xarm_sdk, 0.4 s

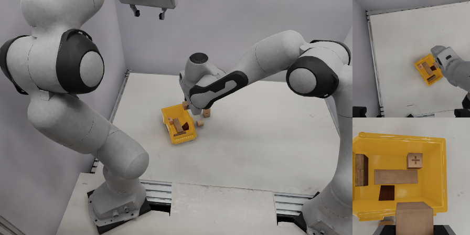R 427 170 143, 13 12 -98, 89 41 17, 30. L 425 319 562, 0 -1 -100, -15 -99 1, 78. Camera -434 123 993, 67 8 -74, 11 -99 0
right.set_servo_cartesian([427.4, 169.7, 142.5, 170.0, -3.1, 115.4])
right.set_gripper_position(329)
left.set_servo_cartesian([425.3, 318.7, 561.6, 179.7, 0.1, -8.6])
left.set_gripper_position(846)

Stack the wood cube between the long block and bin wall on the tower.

right.set_servo_cartesian([452.4, 113.1, 148.5, 172.0, -4.0, 116.3])
right.set_gripper_position(220)
left.set_servo_cartesian([425.4, 318.6, 561.6, 179.7, 0.1, -8.6])
